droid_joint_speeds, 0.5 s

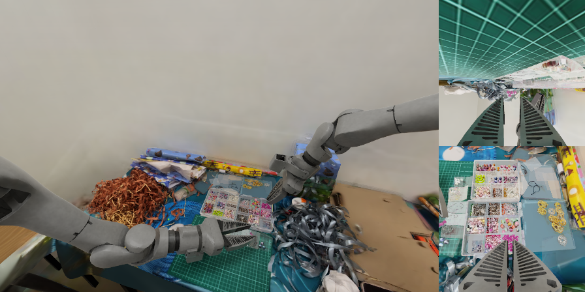R joints 64 -51 -142 -100 65 -25 31, 520 -183 56, 11 35 -93, 96 -28 0, 9. L joints -31 47 149 -106 126 40 -9, 383 -79 60, 28 -92 -29, 96 29 0, 33. Base. Camera 44 24 622, 84 -1 -54, -1 -100 0

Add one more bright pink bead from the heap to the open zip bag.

[-0.05, 0.09, 0.03, 0.06, 0.05, -0.05, -0.03, 0.92, 0.00, 0.00, 0.00, 0.00, 0.00, 0.00, 0.00, 0.75, 0.000, 0.000, 0.002]
